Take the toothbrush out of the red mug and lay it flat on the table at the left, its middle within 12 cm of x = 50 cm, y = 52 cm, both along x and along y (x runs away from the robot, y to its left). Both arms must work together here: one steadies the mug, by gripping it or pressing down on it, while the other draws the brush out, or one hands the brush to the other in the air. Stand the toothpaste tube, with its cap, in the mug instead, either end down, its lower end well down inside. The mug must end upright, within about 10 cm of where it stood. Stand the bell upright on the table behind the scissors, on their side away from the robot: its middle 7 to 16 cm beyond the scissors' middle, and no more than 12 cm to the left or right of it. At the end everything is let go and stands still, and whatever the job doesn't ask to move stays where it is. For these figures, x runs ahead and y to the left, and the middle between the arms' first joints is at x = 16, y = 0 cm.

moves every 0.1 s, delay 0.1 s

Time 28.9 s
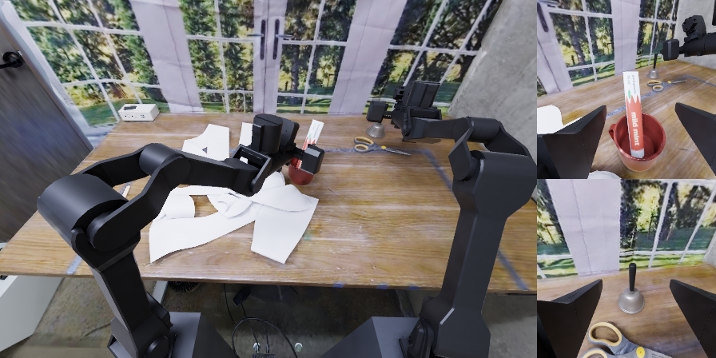C547 R605598422520529594598501479079 L522593374555525579582499443080

hold
hold
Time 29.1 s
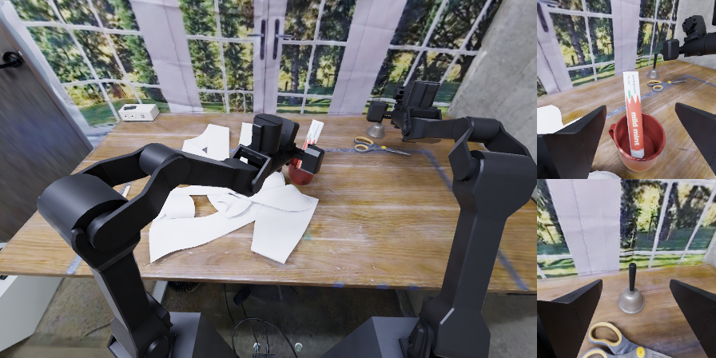C547 R605598422520529594598501479079 L522593374555525579582499443080

hold
hold
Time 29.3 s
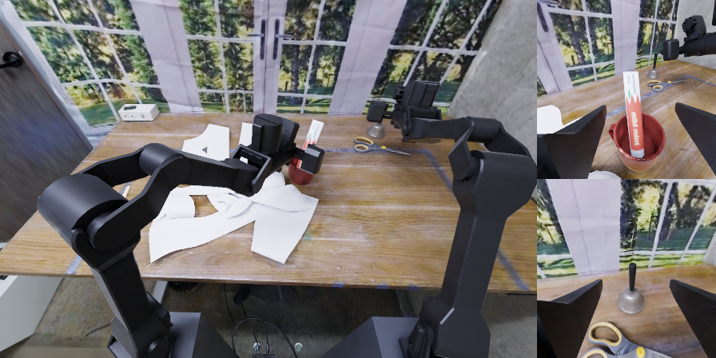C547 R605598422520529594598501479079 L522593374555525579582499443080

hold
hold
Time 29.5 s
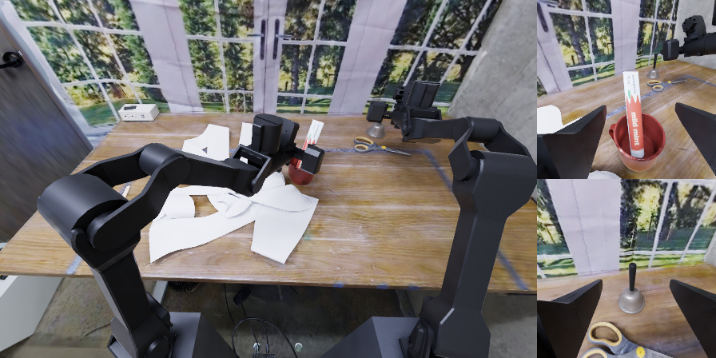C547 R605598422520529594598501479079 L522593374555526579582499443080

hold
hold
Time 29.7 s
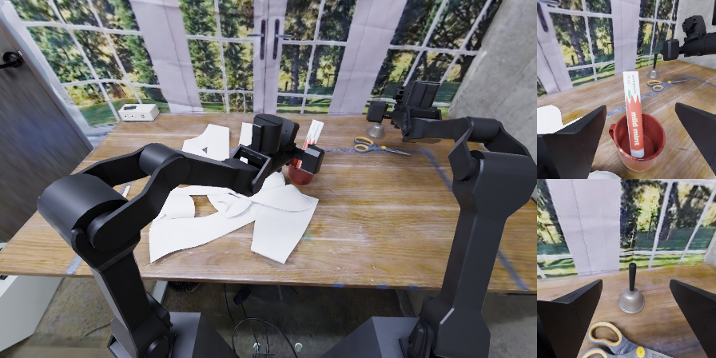C547 R605598422520529594598501479079 L522593374555526579582499443080

hold
hold
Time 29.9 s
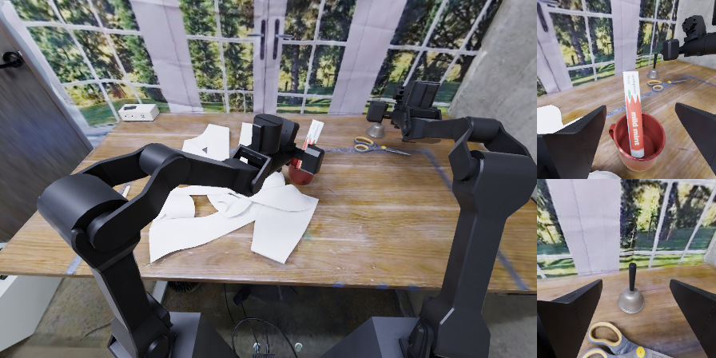C547 R605598422520529594598501479079 L522593374555526579582499443080

done
